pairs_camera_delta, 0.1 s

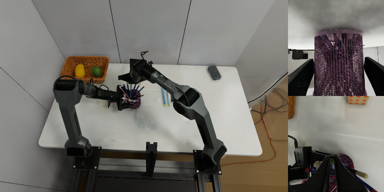R -70 -82 966, -24 19 95, 97 -1 25, 6. L -78 20 1009, 87 17 46, -13 -83 55, 84. Camera 916, -1 -53 -85

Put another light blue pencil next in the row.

R: position x=+5 y=-29 z=-15 rotation rx=+0.8 ry=-4.5 rz=-1.9 grip=-4 | L: position x=+0 y=+0 z=+0 rotation rx=+0.0 ry=+0.1 rz=+0.0 grip=-6
